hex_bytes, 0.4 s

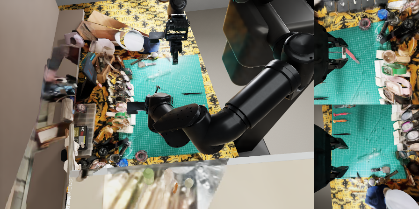R 88 919 872, 0 100 0, -6 0 100, 60. L 4 975 511, -1 100 0, 5 0 100, 39. Camera 1040, 0 84 54, 100 0 0

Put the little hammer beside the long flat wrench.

8008008008008008006FB5937D48027F27FA78CFFF
